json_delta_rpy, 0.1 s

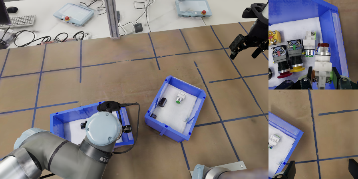R 486 -498 297, -10 2 -99, -10 -100 -1, 88. L 322 52 127, 22 -1 -98, -5 -100 0, 35. Camera 152 2 772, 48 -8 -87, -17 -99 0

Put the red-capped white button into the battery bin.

{"left": {"position": {"x": -0.4, "y": -0.1, "z": 1.3}, "grip": 0.00}}
